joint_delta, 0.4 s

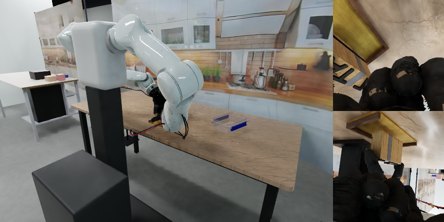R joints -124 -28 60 -108 -70 -2 -39, 234 -126 87, 4 69 -73, -83 -39 -41, 68, tips -31 -110 196, -30 -195 196, 6 -121 124, 17 -127 123, 27 -118 106. L joints -129 64 161 -91 94 -42 -4, 344 -79 61, 6 -3 -100, 0 -100 3, 68, tips -29 99 198, -28 180 202, 3 115 136, 20 117 137, 34 114 113. Camera -528 -766 485, 75 57 -34, 60 -80 0

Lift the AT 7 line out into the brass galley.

R500500500500500500500502t501500500i501501500m500500500r500500500 L501504504510508506509497t500500500i499501500m500500500l500500500
